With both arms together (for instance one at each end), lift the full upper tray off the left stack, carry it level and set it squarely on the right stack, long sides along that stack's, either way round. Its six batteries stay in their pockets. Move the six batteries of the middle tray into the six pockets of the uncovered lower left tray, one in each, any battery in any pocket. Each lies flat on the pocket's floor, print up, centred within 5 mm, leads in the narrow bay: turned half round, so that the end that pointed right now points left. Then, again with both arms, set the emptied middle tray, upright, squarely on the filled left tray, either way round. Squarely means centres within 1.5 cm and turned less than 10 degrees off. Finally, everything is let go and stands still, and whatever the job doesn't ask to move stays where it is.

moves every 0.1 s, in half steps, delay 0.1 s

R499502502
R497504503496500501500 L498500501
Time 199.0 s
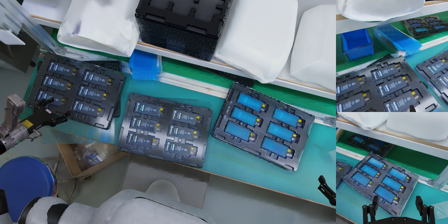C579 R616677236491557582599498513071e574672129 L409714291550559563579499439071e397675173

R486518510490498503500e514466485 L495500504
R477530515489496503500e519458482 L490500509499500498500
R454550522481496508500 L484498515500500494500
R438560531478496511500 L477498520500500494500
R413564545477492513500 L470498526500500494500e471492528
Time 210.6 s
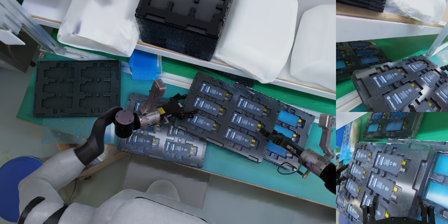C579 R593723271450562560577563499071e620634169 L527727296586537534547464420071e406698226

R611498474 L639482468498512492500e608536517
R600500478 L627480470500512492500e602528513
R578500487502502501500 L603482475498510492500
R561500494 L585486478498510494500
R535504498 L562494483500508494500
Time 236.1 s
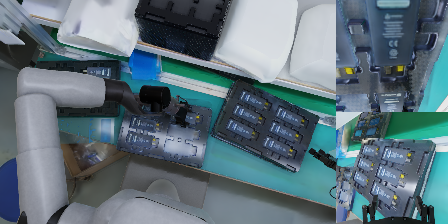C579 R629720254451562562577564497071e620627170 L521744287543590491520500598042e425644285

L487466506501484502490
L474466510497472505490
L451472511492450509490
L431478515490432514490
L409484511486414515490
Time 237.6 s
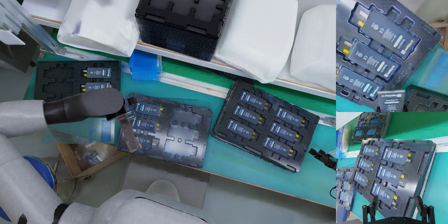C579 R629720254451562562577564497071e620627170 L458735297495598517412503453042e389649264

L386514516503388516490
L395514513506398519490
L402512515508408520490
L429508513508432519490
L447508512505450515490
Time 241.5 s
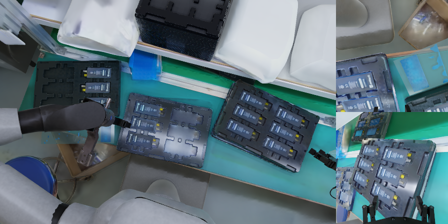C579 R629720254451562562577564497071e620627170 L461735279518598505419512557053e381635256

L556508445514606477500
L556510443518606476500
L553512442520604477500e504516505
L553514440522604477500e507516510
L543514447519584480500
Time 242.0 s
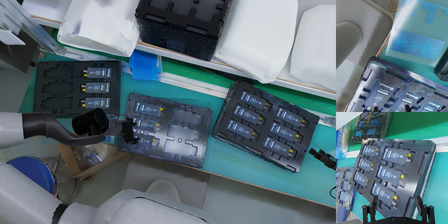C579 R629720254451562562577564497071e620627170 L474737270539592498490506599053e381636257

L531512457514564485500
L513510475504532493500
L506506492501512498500
hold
hold
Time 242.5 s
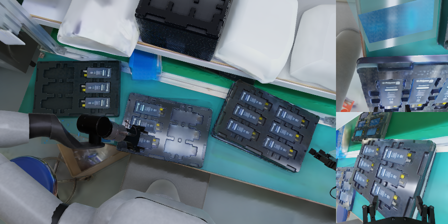C579 R629720254451562562577564497071e620627170 L479738264544590491520500598053e383637259

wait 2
L500504500
L498510501
L498522501
L498532501
L499526498
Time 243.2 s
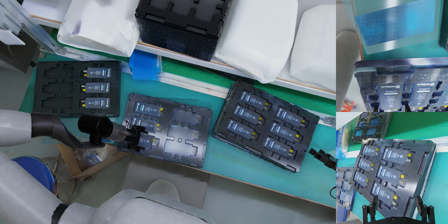C579 R629720254451562562577564497071e620627170 L479742264544589492520499598053e384638260

L499518498
L499510498498500501477
L498504499498500501477
L499502498500500500484
L499502498500500500488
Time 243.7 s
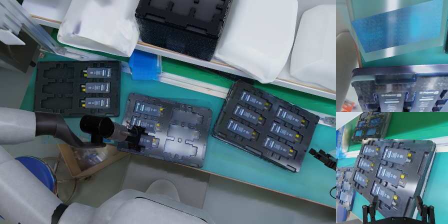C579 R629720254451562562577564497071e620627170 L479744264544590491520500598042e385639262

L499498498500500500488
L499492498500500500488
L498482501500498500490
L497474503
L487470512501484504490
L478470523502470506490
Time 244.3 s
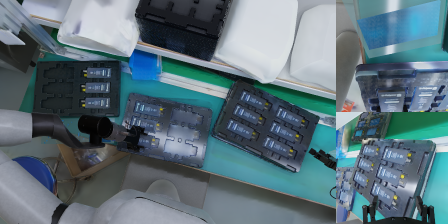C579 R629720254451562562577564497071e620627170 L477741264542590493516501599042e383638258

L456476541499448509490
L435482555494428514490
L415486570492408515490
L406488577493398512490
L395490580495392510490
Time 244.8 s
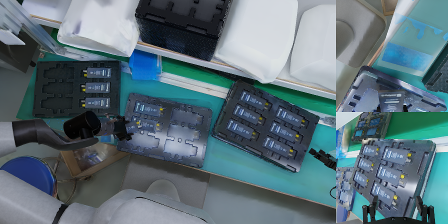C579 R629720254451562562577564497071e620627170 L460736278530595513448505585042e376637247

L392492583498388507490
L390494586501386504490
L392494583502388501490
L392496583506388498490
L392498585508388498490
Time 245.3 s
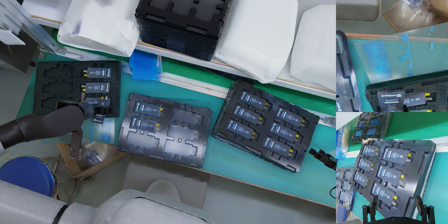C579 R629720254451562562577564497071e620627170 L433735299504595530400505499042e373637240

L390500584510388497490
L394500585514390498490
L395504582516392499490e515524535
L395506582519392500490e521534542
L400514570521394500490
